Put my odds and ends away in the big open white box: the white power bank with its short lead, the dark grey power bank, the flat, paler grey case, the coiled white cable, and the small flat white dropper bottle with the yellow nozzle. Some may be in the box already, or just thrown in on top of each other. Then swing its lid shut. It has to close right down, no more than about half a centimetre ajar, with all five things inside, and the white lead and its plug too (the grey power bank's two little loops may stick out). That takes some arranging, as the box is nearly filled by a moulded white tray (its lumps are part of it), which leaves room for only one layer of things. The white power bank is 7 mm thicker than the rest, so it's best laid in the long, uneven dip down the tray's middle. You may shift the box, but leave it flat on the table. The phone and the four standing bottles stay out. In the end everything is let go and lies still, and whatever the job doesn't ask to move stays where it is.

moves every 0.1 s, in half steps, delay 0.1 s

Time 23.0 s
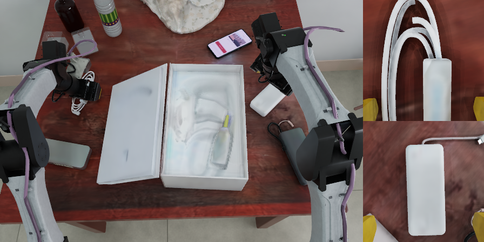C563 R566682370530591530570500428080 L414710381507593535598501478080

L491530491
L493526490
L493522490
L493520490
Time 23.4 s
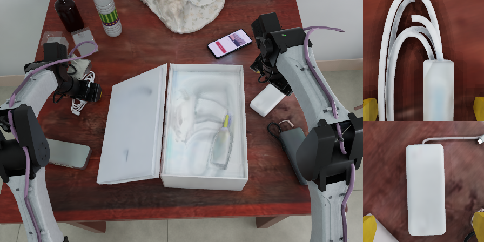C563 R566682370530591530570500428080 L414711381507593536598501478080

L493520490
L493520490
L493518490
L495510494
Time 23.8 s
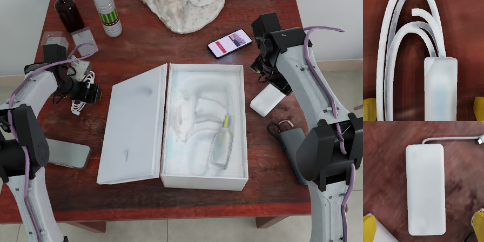C563 R566682370530591530570500428080 L414712381508593535598500478080

L497508493
L497508493
L499510492
L499508492
L497508493498500506495
L495508494499500514495
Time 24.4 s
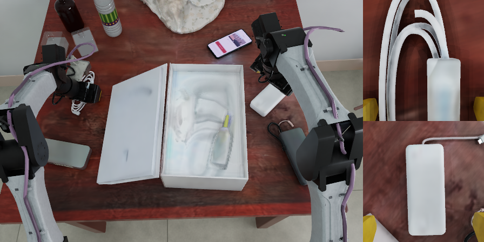C563 R566682370530591530570500428080 L414712381508593536598500478079

L493508493500498520495
L491508491501498526495
L486508492499498526495
L483510493498496523495
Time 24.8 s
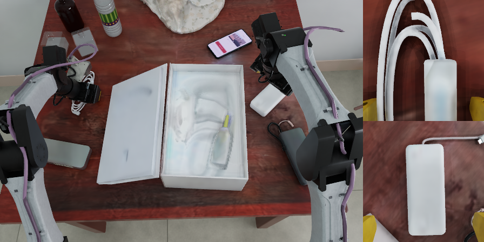C563 R566682370530591530570500428080 L414712381506592539597503477071

L481510492496496519495
L481512492496496516495
L481512492496496516495
L484512491496496516495
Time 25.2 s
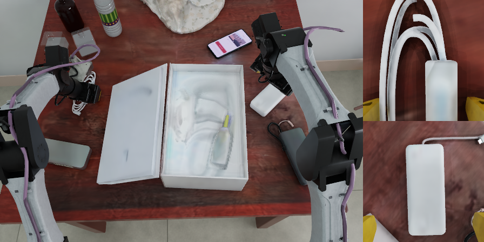C563 R566682370530591530570500428080 L415712381505592539597504477065

L484512491496496516495
L484512491494496515495
L484512488494496515495
L484512488494496515495
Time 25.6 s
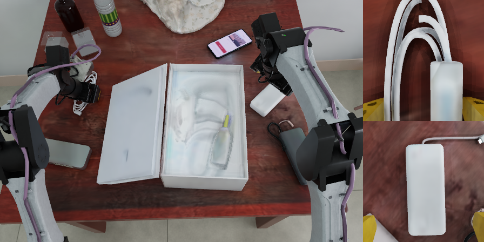C563 R566682370530591530570500428080 L415712382505592540597505476059

L484512488494496515495
L484512488493496513495
L484512488493496513495
L484512488493496513495
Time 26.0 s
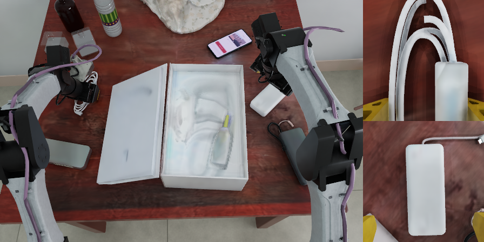C563 R566682370530591530570500428080 L415712382504592540597506476053

L485512487493496513495
L485512487493496513495
L485512487493496513495
L485512487493496513508
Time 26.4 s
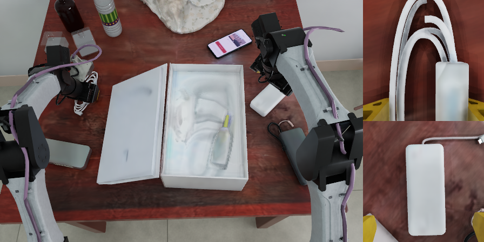C563 R566682370530591530570500428080 L415712382504592540597506476052

L485512487493496513500
L485512487493496513500
L485512487493496513500
L485512487493496513500
L485512487493496513500
L485512487493496513500
L485512487493496513500
L485512487493496513500
L485512487493496513500
L485512487493496513500
L485512487493496513500
L485512487493496513500
L485512487493496513500
L485508487493496513500
L485504487493496513500
L487498488493496513500
L487490488493496513500
L487486488492496511500
L488480489493496513500
L488480489493496513500
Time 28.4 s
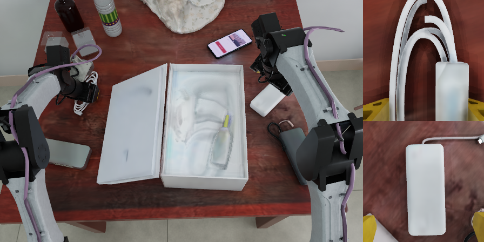C563 R566682370530591530570500428080 L414712381502592539597507477053

L491478491496496509500
L493478493496496509500
L493478493496496509500
L493478493496496509500
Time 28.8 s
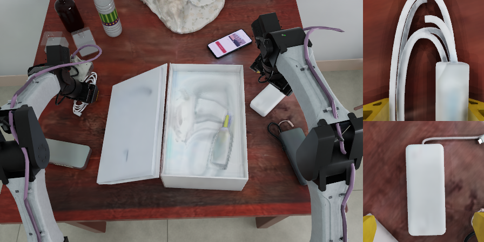C563 R566682370530591530570500428080 L414712381501592538597508477053

L495478494497496508500
L495478496498498506500
L497480500
L501480506
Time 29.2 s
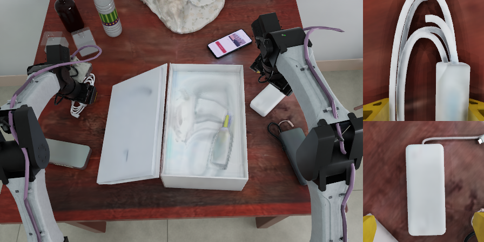C563 R566682370530591530570500428080 L412712379497594534597511478053

L503482510
L505482511507500497500
L503482512507500497500
L505482511507500497500
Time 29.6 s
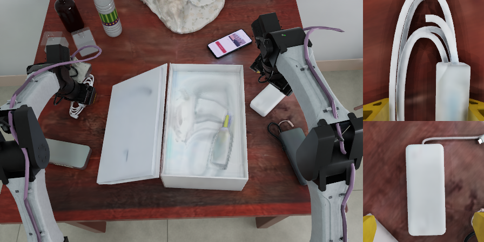C563 R566682370530591530570500428080 L412711379497594534597511478053

L503484512507500497500
L503486510507500497500
L503486510506500499500
L503488510
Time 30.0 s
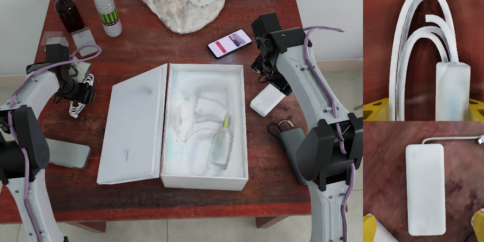C563 R566682370530591530570500428080 L412710379497594535597512478053

L503494507
L504498505
hold
hold
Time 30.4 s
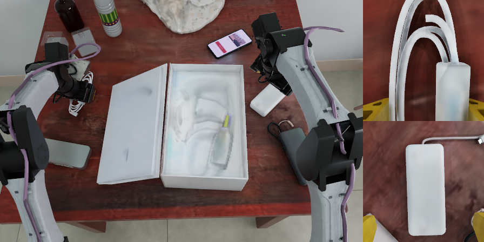C563 R566682370530591530570500428080 L412709380497593536597512479053

hold
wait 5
L498484499
L498466499503500500500
L498434499506500499500
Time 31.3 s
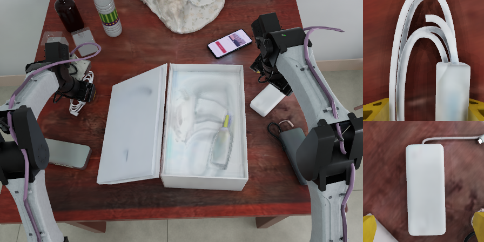C563 R566682370530591530570500428080 L412707380497593537597512479053

L500408497507502497500
L498390499507502497500
L496390495504502498500
L497400488501502498500
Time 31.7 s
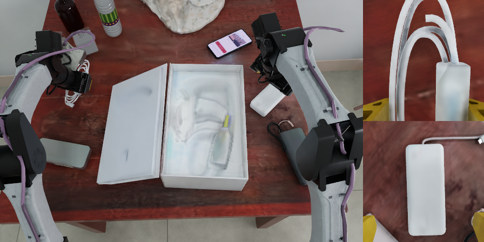C563 R566682370530591530570500428080 L413691383498590544597512479053

L498412479497502498500
L504422474494502498500
L510424473497502498500
L527434465497500500500
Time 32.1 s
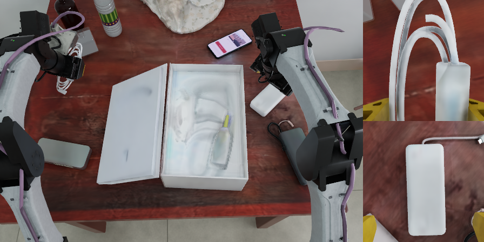C563 R566682370530591530570500428080 L413675383499588548597513479053

L542442459499498502500
L571456453502496504500
L587468447504494508500
L592486443506490509500
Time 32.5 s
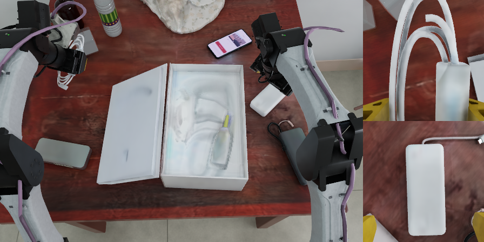C563 R566682370530591530570500428080 L425665376500586551597513478053

L588492453509488511500
L581494462511484513500
L578496467511482513500
L579500466511482513500
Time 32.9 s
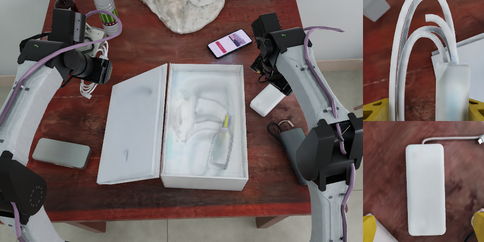C563 R566682370530591530570500428080 L444661368497584555596517478053

L578504460511480513500
L576508459509480514500
L575510460509480514500
L575516460508480516500
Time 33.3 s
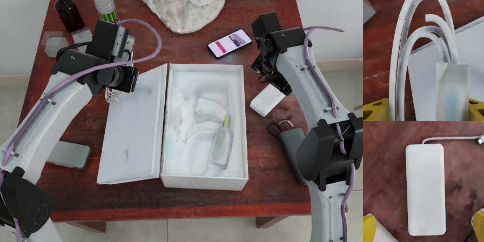C563 R566682370530591530570500428080 L464659360493580560596522482053

L572524458507480517500
L570536457504478518500
L570544461503478520500
L572554465500478520500
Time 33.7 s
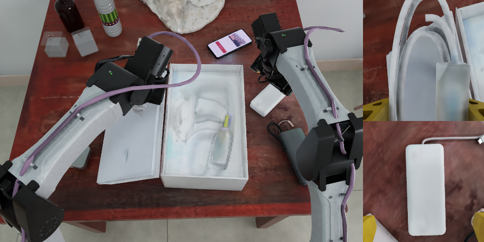C563 R566682370530591530570500428080 L479659352490577563596524485053

L572560465502480521500
L561570467499480522500
L548574471496480522500
L523580485490480520500
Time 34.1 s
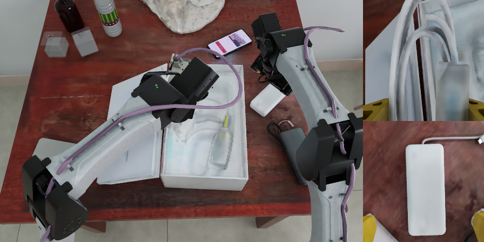C563 R566682370530591530570500428080 L496665345486577563596526489053

L503584492488482521500
L487574498488484521500
L481564499489488519500
L482548502492492519500
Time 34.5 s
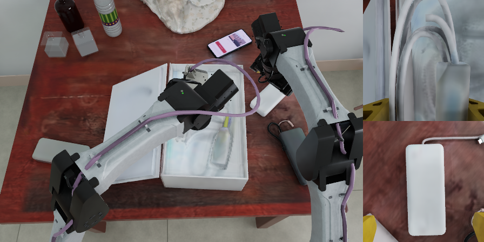C563 R566682370530591530570500428080 L499672343482579558596528492053

L480540503493494517500
L482536504496494516500
L480538503496496516500
L480540503494496518500
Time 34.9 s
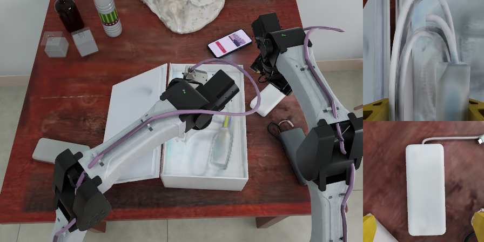C563 R566682370530591530570500428080 L499672343481579558596527493053

L480540503494496518500
L483536503496496516500
L486522502496498512500
L489504502501498506500
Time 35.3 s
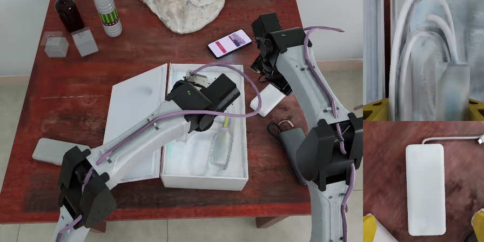C563 R566682370530591530570500428080 L498678343476580555594534493053

L493492503
L495492504
L496494502
L497494500
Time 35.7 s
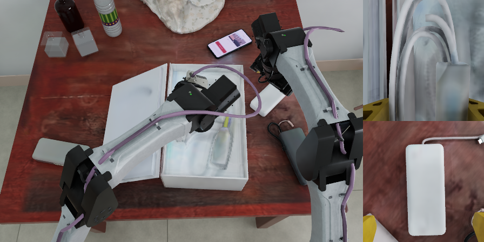C563 R566682370530591530570500428080 L497678343474579556593535494053

L499496502
L499496502
L500496500
L500496500
L501496498
L501496498
L501496498
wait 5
R505514504 L501506498493498500500
R508528506 L501514498486496499500
R516554512 L502530497474490501500
R522572514497500498500 L502554497463488503500
R522578518 L499578492463490508500
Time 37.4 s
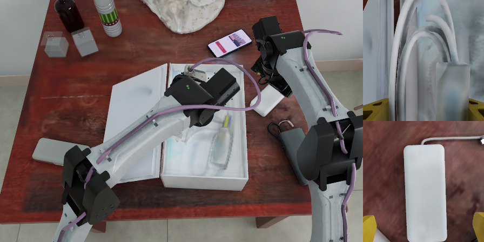C563 R569689372531591529569499427080 L498676346475582551595531497053

R519580521500498497500 L490586480465494512500
R513580517 L490570476470496511500
R508576516 L497552483479498505500
R505570511 L500544490485498504500
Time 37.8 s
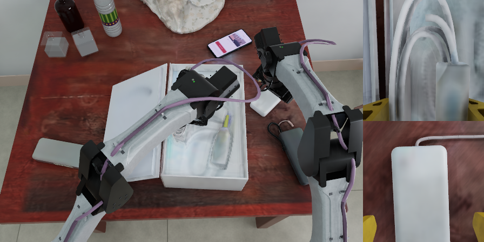C563 R571702373532591527569498428080 L497681344472586542594533496053

R501564508 L500544493487498505500
R501550506 L499544492487498505500
R501538506 L499542494487500505500
R502524504 L499540494488500506500
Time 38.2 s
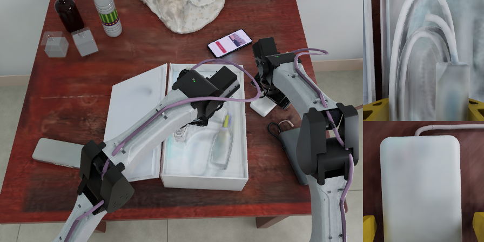C563 R571708374531591528569499428080 L497682344472587542595532496053

R502518501 L499540494488500506500
R502516497 L501540496488500506514
R502516494 L501534496489500505508
R503516492 L500520497493500503500
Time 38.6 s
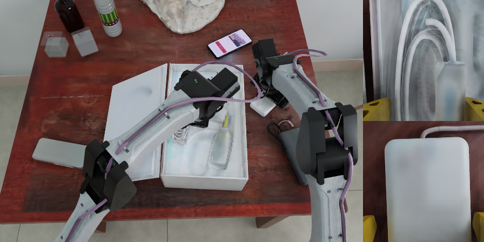C563 R571709375531590530569500428080 L497686344470587538594534495063

R503514492 L500504497
R503514492
R504514491
R503514492
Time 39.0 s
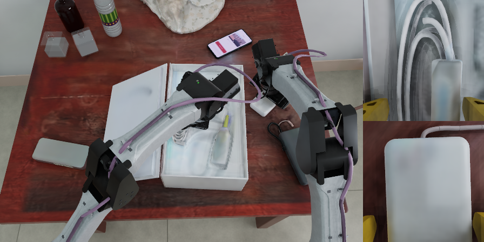C563 R571709375531590530569500428080 L497687343470588537594534495061

R502510494
R501504498
hold
hold
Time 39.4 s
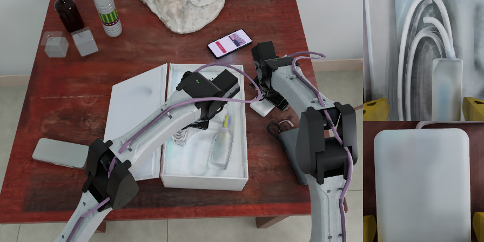C563 R571711374531591529570499428080 L497686343470588537594534495061

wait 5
R502498501500500500460 L504490495504502501500
R502498501500500500460 L507478490507502500500
R500498500500500500460 L507448490518506498500
R502498501500500500460 L504416488528510498500
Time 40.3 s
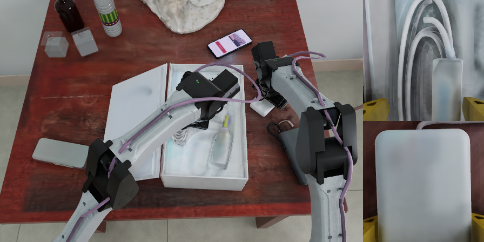C563 R571711374531591529570499428062 L497686343469587538593535495061

R502498501500500500460 L479392488535502496534
L463372490540496492534
R502472501502500497490 L424386490534472487518
R502446501505500494490 L394412486523452485500
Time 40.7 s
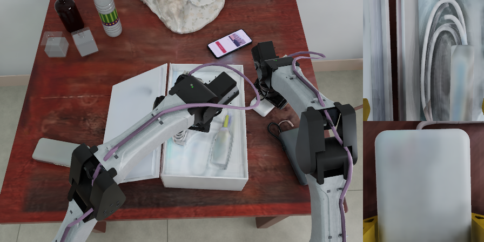C563 R571711374531591529570499428062 L493674340470583547594534499094

R502402501511500488490 L371442481514438483500
R500356503517500483490 L354460477509430484500
R501314508525500479490 L352470465506430485500
R500274520534500477490 L360472461508430481500
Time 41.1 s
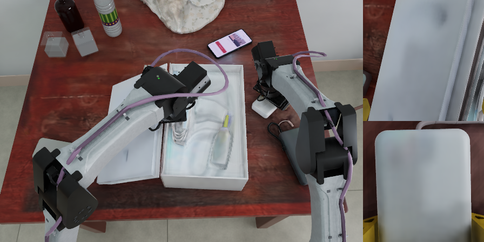C563 R573708372535590524569492428062 L472669339461583539591528531094

R492250519541498478490 L366476458510430480500
R489244512542498476490 L368480457511430478500
R474264489536490481490 L369486455512432479500
R460284474529482487490 L369490455512432479500
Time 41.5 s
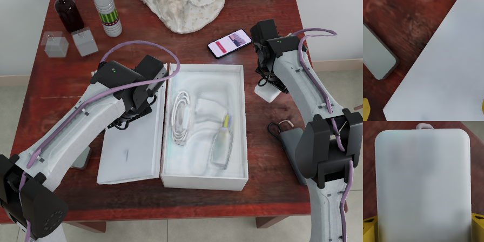C563 R570682376541584536571496429062 L449667334456586527575519563094

R439308454525474493490 L376504457514434481500
R423320447524468498490 L381520464516436482500
R406340435522466504490 L387548465517438483500
R395358430519464511490 L392566472519440484500
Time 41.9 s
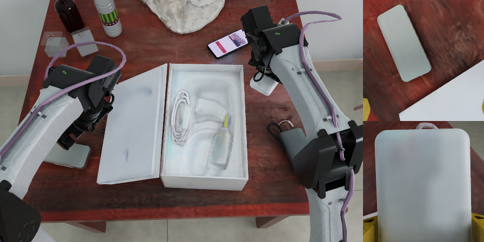C563 R559666369537582544580496441062 L426671328454588513549513586094

R388388419516462516490 L409568479522448486500
R384414412509462519490 L427562489523456489500
R379434408506460519490 L452542498523468492500
R374438415508462523490 L468526504520478492500
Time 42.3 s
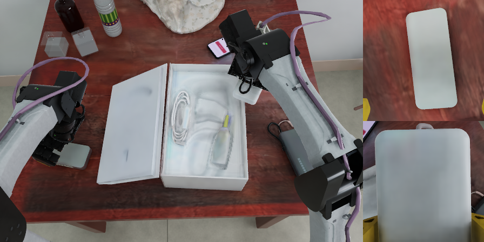C563 R542659356524585547590498457062 L411684323455589504525508597094

R375438413509462526490 L487508505518488496500
R376434416509462529490 L496496502515494496500
R389444425509466529490 L504492498511498498500
R402456434509468529490 L504490495508498499500
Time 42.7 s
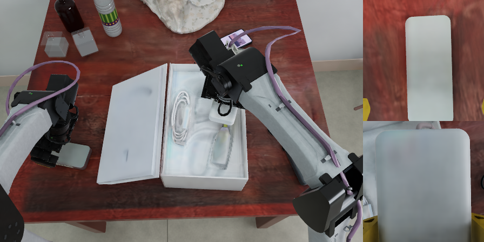C563 R523660343509589545597502476062 L409686325456590506520503598094

R429488454507478525490 L503492492506500499500
R450508474508486523490 L501492491
R465524494509494521490 L503492492
R471530506511496523490 L504494495
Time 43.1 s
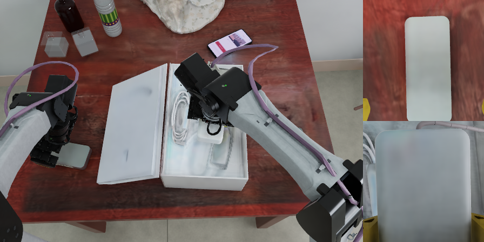C563 R518672335504593537599502484062 L409685324456590508520501598094

R470510518517496524490
R471490526521498525490 L501504498
R469464529524498525490
R472452532525498523490
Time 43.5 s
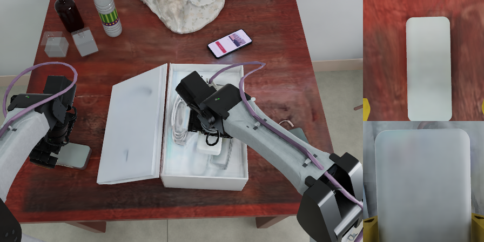C563 R516683334502594535599503485062 L409684324457590509519500598094

R476444527522498521490
R480442520520498520490
R481440516519498518490
R483442513517498517490
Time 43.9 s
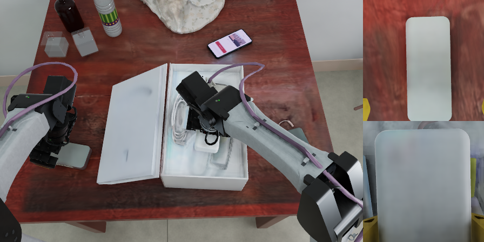C563 R516684336500593537599506485062 L409684324457590509519500598094

R483440513518498516490
R483438513518500516490
R486442512517500514490
R489454509512500511490
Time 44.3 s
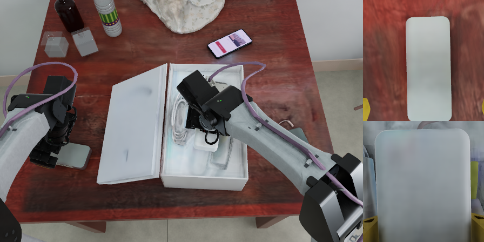C563 R515680337497591541598510486062 L409684324457590509519500598094

R491472506507500507490
R492490504
R493498503
R495498504
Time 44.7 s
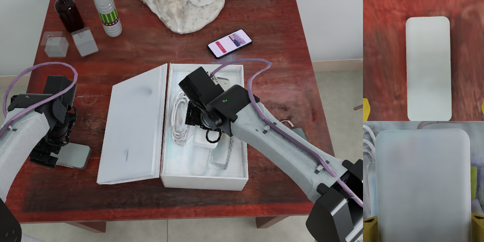C563 R514677337494590543598513486062 L409684324457590509519500598094

R495498504
R495498504
R498498503
hold
R500504500
R500504500
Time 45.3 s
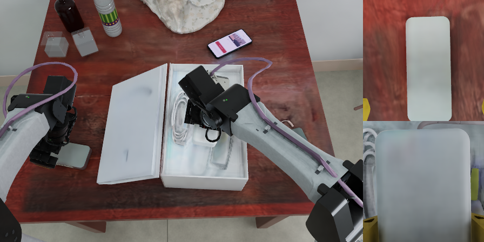C563 R514676338493590544598514486062 L409684324457590509519500598094

R500504500
R500504500
R500504500
R500504500
R500504500
R500504500
R500504500
R494502498
R490502497
R481500496
R473504493
R472508487
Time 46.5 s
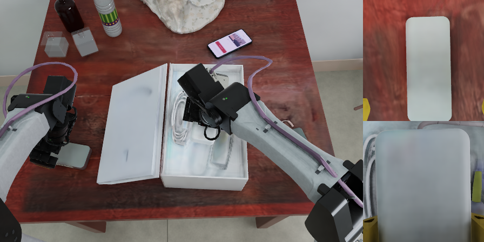C563 R511674339492589545598517486062 L409684324457590509519500598094

R476510485496498495490
R488510486496500492490
R495510489496502492490
R501510491496502492490
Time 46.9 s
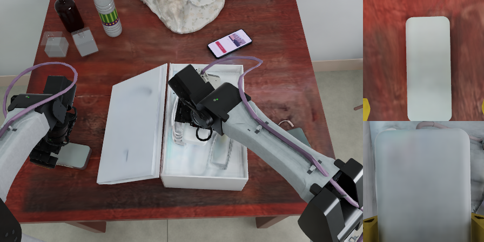C563 R507673338490589545598517487062 L409684324457590509519500598094

R506512492497502493490
R509512491497500490490
R507512493499500492490
R507512493499500492490
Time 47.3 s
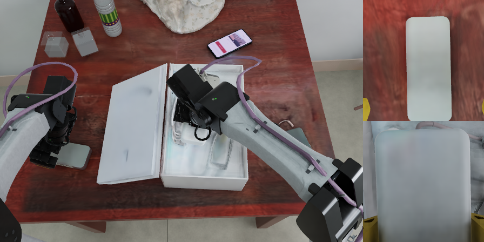C563 R507673338491589544598517486062 L409684324457590509519500598094

R506512495499500492490
R506512495497500493490
R505510496
R504506498
